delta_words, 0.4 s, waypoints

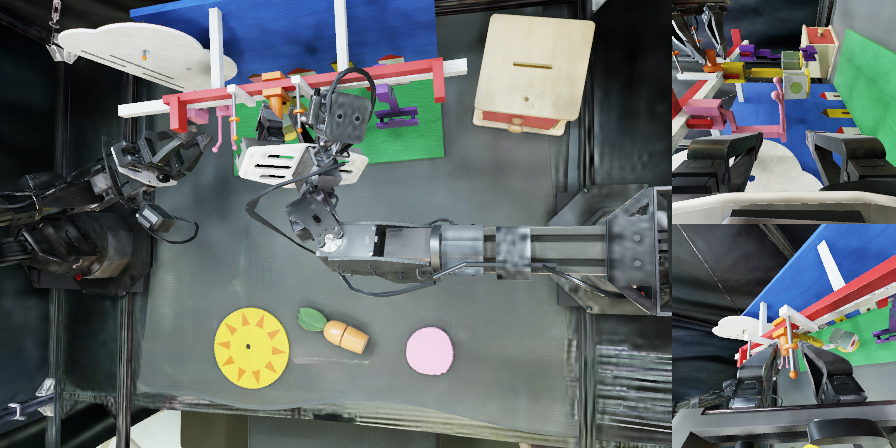R -205 563 169, -42 41 81, 72 70 2, 30. L -389 693 179, 92 1 38, 0 100 -2, 40. Camera 875, -23 97 5, 97 23 0

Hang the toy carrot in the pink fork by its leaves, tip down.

R left 1 up 5 near 24 ccw 1 tipleft 1 L away 1 tipaway 0 open 1
